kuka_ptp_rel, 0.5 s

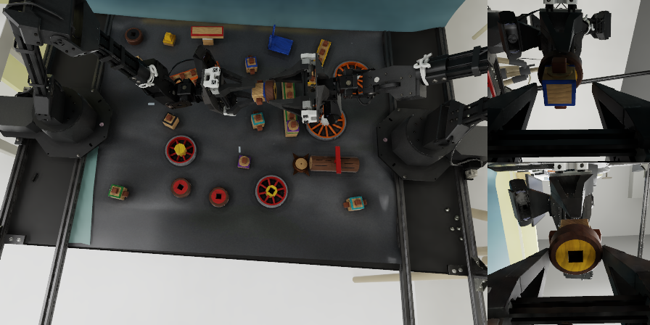R joints -14 -12 59 -25 -35 -163, 44 -67 187, -2 97 -25, -100 -2 0, 51. L joints 8 23 44 8 -83 -93, 43 -19 179, 0 -97 25, 0 25 97, 55. Camera -307 -14 811, 27 1 -96, 7 -100 1

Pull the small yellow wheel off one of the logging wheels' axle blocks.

R: GRIP(9.1)
L: PTP_REL {A1 -0.16, A2 0.23, A3 -2.08, A4 -0.18, A5 1.84, A6 -0.13}
